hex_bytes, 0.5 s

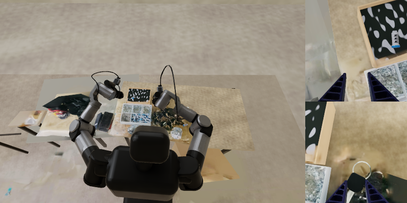R 67 1142 627, -6 87 49, 99 1 10, 26. L -248 1115 673, 16 87 46, 95 -1 -30, 33. Camera 1246, 1 87 48, 100 -1 0

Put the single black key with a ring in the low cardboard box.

9BA54190992A83D60BFFF76F69A732800800800AD4
